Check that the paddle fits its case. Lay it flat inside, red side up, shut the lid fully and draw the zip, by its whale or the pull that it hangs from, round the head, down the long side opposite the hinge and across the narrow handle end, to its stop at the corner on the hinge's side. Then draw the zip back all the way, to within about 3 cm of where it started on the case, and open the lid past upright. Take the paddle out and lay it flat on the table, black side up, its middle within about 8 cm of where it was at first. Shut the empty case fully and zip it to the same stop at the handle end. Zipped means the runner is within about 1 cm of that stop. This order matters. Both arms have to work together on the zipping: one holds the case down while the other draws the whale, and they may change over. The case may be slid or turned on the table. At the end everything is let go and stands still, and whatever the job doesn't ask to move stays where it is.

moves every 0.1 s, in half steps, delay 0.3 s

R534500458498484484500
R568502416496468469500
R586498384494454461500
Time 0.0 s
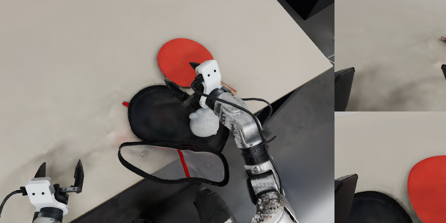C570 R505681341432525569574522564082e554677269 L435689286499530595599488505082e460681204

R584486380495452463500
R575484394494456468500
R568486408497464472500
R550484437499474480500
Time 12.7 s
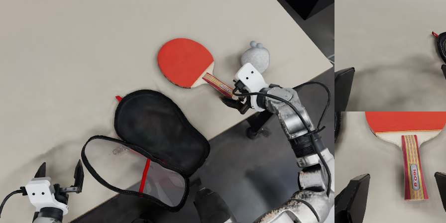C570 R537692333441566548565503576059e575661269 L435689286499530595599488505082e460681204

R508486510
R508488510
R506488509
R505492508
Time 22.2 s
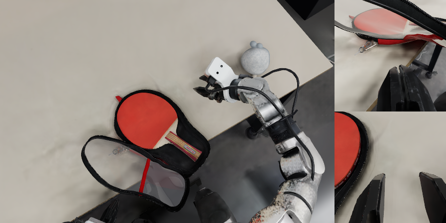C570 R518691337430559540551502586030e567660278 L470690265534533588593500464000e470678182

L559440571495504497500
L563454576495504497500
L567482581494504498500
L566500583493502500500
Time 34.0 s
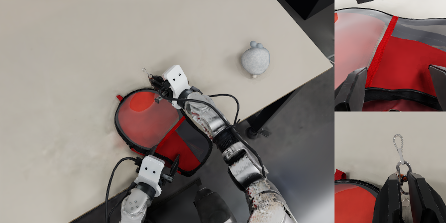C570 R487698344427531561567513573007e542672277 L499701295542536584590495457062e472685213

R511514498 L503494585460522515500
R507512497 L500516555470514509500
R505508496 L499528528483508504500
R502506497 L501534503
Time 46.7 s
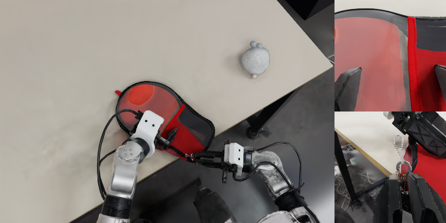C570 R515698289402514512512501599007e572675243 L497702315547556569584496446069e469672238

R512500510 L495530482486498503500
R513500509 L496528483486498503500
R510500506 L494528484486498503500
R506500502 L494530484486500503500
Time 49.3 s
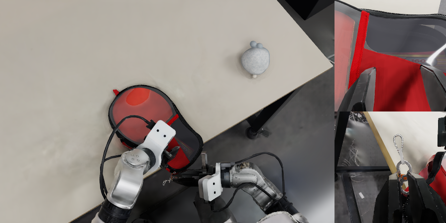C570 R501698276403526501488454588007e570677239 L502700300549572549576492436041e466671238

R490500489 L488536492
R490498489 L489532491
R490498489 L490526489495498504500
R493498488 L489526488492496505500
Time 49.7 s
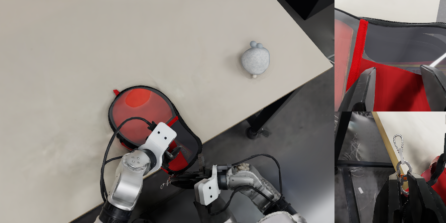C570 R500699275405530500485451586007e570677239 L503702301552568552575493434041e466672236

R495498492 L489526488490496505500
R497498493 L489526488490496505500
R497498493 L489526488490496505500
R497498493 L490526489490498505500
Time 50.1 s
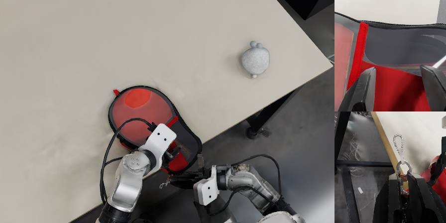C570 R500699275405530501486451586007e570677239 L503702302553565554574495433041e466673235

R499498494 L489526488490498505500
R498498496 L489526488490496505500
L489526488490496505500
L489526488490496505500
L489526488488496504500
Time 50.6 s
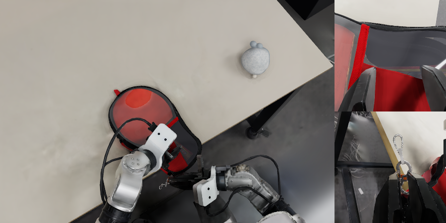C570 R499699275404529501486451586007e570677239 L504702302554565554574495432040e466673235

L489526488488496504500
R513498499497498505493 L489526488488496504500
R524498499494496510493 L489526488490496505500
R537494502490496515493 L488526490490496505500
R542496508488498516493 L485526490490494505500
R545496519482504513493 L483526489490494505500
R545496529478510508493 L480528490488492507500
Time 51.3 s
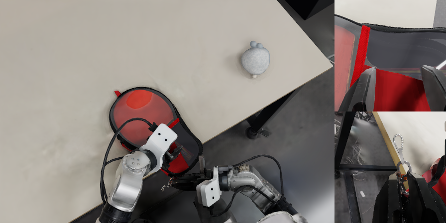C570 R501699274404527498485452587008e570677239 L504702301554565553573495432040e466673235

R543496540475514505493 L479528491490494508500
R544498547475516505493 L479528491488492507500
R540500549478516505493 L478528490488492507500
R535500549481516504493 L478528490488492507500
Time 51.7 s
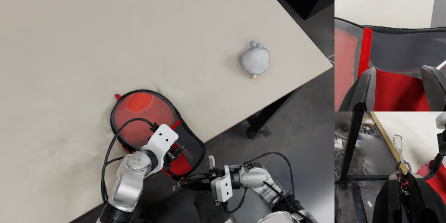C570 R507698274402518493486461591007e573675242 L505701301555565553572494431040e466673236

R525498542487514501493 L479528489488494507500
R517500532494512501493 L479528489488494507500
R512500526498510499493 L479528489488494507500
R510500525501510498493 L478528490488494507500
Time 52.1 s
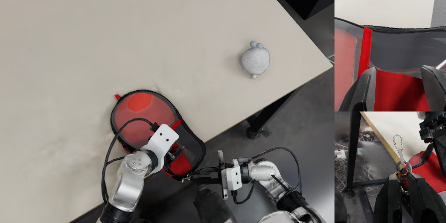C570 R512698277401514494490472596007e574674244 L505702301555565553572494431040e466673236

R510500525501508498493 L478528490488494507500
R510500525501508498493 L478528490488492507500
R508500522501508498493 L478528490488492507500
R505498515501506498493 L480526490488494507500
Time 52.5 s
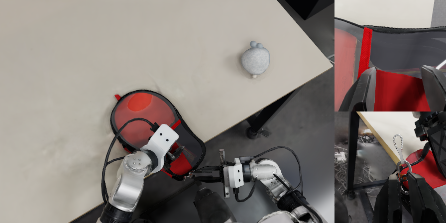C570 R513698278401513495492475596007e574674244 L505702301555565553572495431040e466673236

R501498510 L483528486488494507500
R500498504 L483526486487496506500
L483526486488496504500
L483528486488496504500
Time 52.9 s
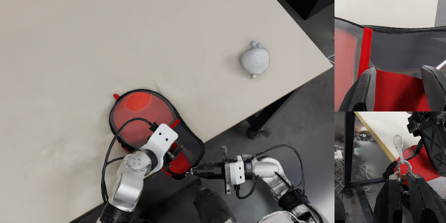C570 R514698281401514498494475597007e575673245 L504702302554565554573496432040e466673236

L484526488488496504500
L484526488488496504500
L485526486488494504500
L486526489488494504500
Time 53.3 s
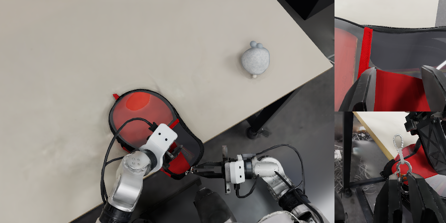C570 R514698281401515499495475597007e575673245 L504702302554565554573496432040e466673236

L484526488488494504500
L485528486487496506500
L487526487487496506500
R512500508494504501493 L487526487487496506500
R522500517488508500493 L484526488488496504500
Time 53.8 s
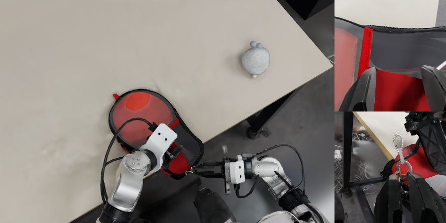C570 R514698281401514499495475597007e575673245 L504702302554565554573496432040e466673235

R530500531478514500493 L485526486490496505500
R531500541474518500493 L485528486490496505500
R525502550471520500493 L484528488487494506500
R520502553470520502493 L484530488487494506500
R511502557470520502493 L484528488487494506500
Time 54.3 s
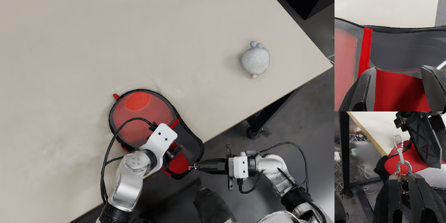C570 R517698285401514502500481598007e576672246 L504701302554565554573496432040e466673236

R504500557472520503493 L485526486488496504500
R498500551479518503493 L488526485488498504500
R494500543484516502493 L491526485488498504500
R495502523493508500493 L491526485488498504500
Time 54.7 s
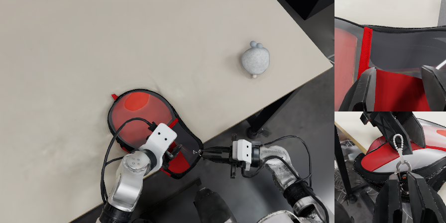C570 R520698293402515511511497599007e576672249 L503702302553565555574496433040e466673236

R497502508 L493526486488498504500
L493526486488498504500
L493526486488498504500
L491526485488498504500
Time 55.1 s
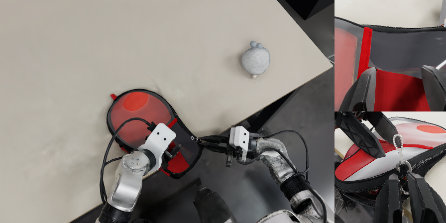C570 R519698300403515519520505598007e575672251 L503702302552565555574496433040e466673235

L491526485488498504500
L494526484488498504500
L494526484488498504500
L493526486488498504500
L491526485488498504500
L491526485488498504500
L493526486488498504500
L491526485488498504500
R494500513497504501493 L493526486488498504500
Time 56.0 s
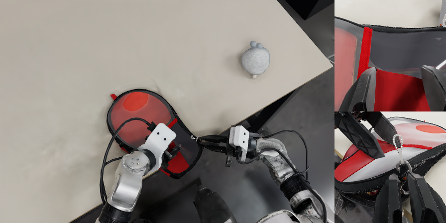C570 R519698300403516519520505598007e575672251 L503702302553565555574496433040e466673235

R488502523494508501493 L493526486488498504500
R476502537490516501493 L491526485488498504500
R469502544487520501493 L491526485488498504500
R461504549483524501493 L493526486488498504500
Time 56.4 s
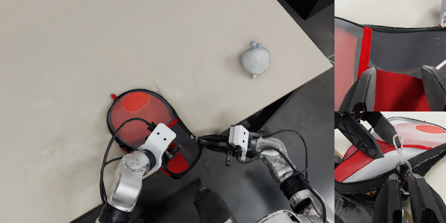C570 R518698300403516519520505598008e575672252 L503702302553565555574496433040e466673235

R459504552483526501493 L493526486488498504500
R461504553486526500493 L493526486488498504500
R463504554486524500493 L493526486488498504500
R466504557491520496493 L493524486488498504500
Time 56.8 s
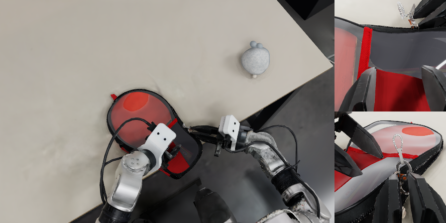C570 R512698308405517528530513594007e571674255 L503702302553565555574496433040e466673235

R469506556492518495493 L491524485488498504500
R470506557495516492493 L491526485488498504500
R475506558495516492493 L493526486488498504500
R478508557497514491493 L491526485488498504500
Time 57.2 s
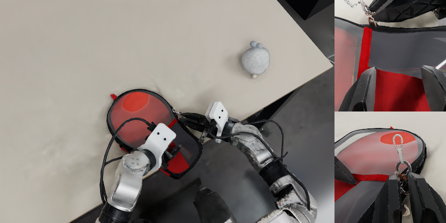C570 R506699318410519539542519588007e566675260 L503702302553565555574496433040e466673235

R479508558497514491493 L493524486488498504500
R479508558497514491493 L493524486489498502500
R480508556495514490493 L491526485488498504500
R479508555499516487493 L493524486488498504500
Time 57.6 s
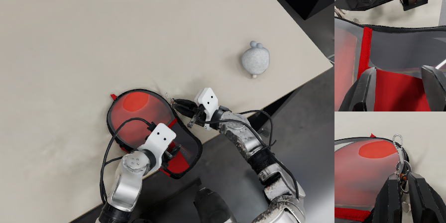C570 R501699328414523546551520584007e560675267 L503702302553565555574496433040e466673236

R477508554500516486493 L491526485488498504500
R478508550504516483493 L491526485488498504500
R478510545504516483493 L490524486488496504500
R478508538505516484493 L488526485488496504500
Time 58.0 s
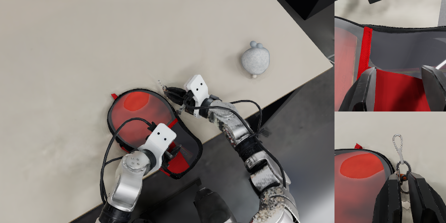C570 R496699336418527551556521580007e553674273 L503702302553565554574496433040e466673236

R478506531504514486493 L487526487488496504500
R490506520503510488493 L488502492497496501511
R501506513504506491493 L491476499504494498511
R505506508504502491493 L474476493514478490506
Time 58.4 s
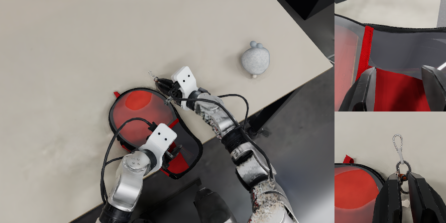C570 R490699343423530557563518576007e546672277 L504702302553565554574496433040e466673235

R504506505503500492493 L460480488526464481500
R501506503501500491493 L455476485537458476500
R502506501500500493493 L451474488537456479500
R502506501502500494493 L459490493530468486500
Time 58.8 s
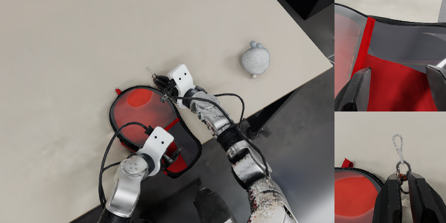C570 R490699344426530560566516574007e544671278 L501702300551562559578494438050e466676231

R502506501 L466506497523478494500
R503506499 L479526496513490499500
R503506499 L484538492506494502500
R503504499 L489536491
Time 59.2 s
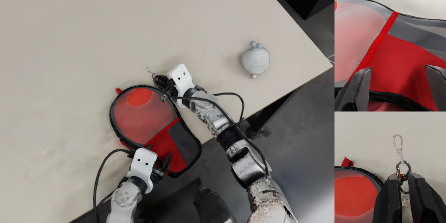C570 R489699345426531560566514574007e544671278 L494701296543545579589492456050e468683216

R501504498 L492532490492498505500
R501504498 L492532490488498504500
R501504498 L493530488488498504500
R501504498 L493530488488498504500
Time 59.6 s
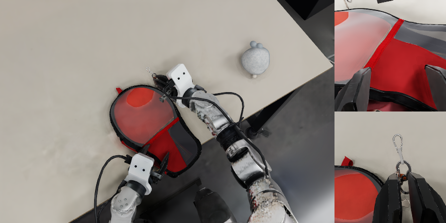C570 R490699345427532560566513574007e543671278 L493701297542535584590494457050e469685212

L492530490488498504500
L492530490488498504500
L492530490488498504500
L493530488488498504500
L492530490488498504500
L492530490488498504500
L493530488488498504500
L493528488488498504500
R488502500499502497493 L496528483488498504500
R478502500499506497493 L501530477488498504500
R456502505501510491493 L501530477488498504500
R437502509502510489493 L500530481489500502500
R424504504504510486493 L500530486489500502500
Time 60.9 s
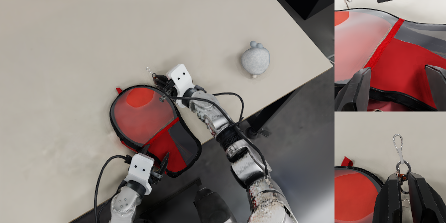C570 R489699345427532561567512573007e542671278 L493701296541535584591495458050e469685212

R419504496506508487493 L500530486489500502500
R421504482505504489493 L500530486489500502500
R421506471504498491493 L500530486489500502500
R427506458502492494493 L500530486486500503500
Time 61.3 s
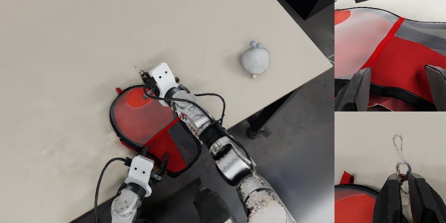C570 R481699347434535566572508568007e535669280 L493701296540535585591495459050e470685211

R430506450499488494493 L500530486486500503500
R431502437496476495493 L500530486486500503500
R433502426496464495493 L499530487489500502500
R441502414494454494493 L499530487489500502500
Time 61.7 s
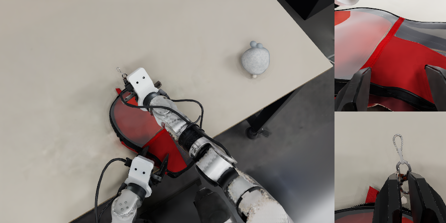C570 R469699345438536570575502566008e524665279 L493701295540535585591495459050e470685211

R452504412495450492493 L498530489489500502500
R464502408495444490493 L498530489488498504500
R477502407495440490493 L498530489488498504500
R492506409493442481493 L495528490488498504500
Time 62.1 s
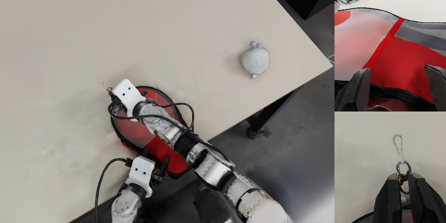C570 R460699335428538559564502577008e523667277 L493701295541535584591495458050e470685210

R501506410492444476493 L496530488486498503500
R508508417491450470493 L496530488487500501500
R512508422491454470493 L498530489487500501500
R515510431493462467493 L498530489489500502500
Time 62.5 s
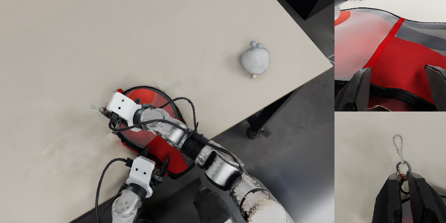C570 R456699319415545528532501595008e529669278 L494701295541535584591495458050e470685210

R517510440496466466493 L498528489489498502500
R517510451496474466493 L498528489489498502500
R513508461498480470493 L498528489489498502500
R509508470496486476493 L498530489486500503500
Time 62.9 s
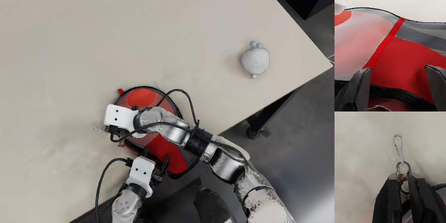C570 R458700308421561505507500600008e531666281 L494701295541535584591495458050e470685211

R506506475496490483493 L498530489486500503500
R502504482497494491493 L498530489486500503500
R500502486496496495493 L498528489489498502500
R499502487 L498528489489498502500
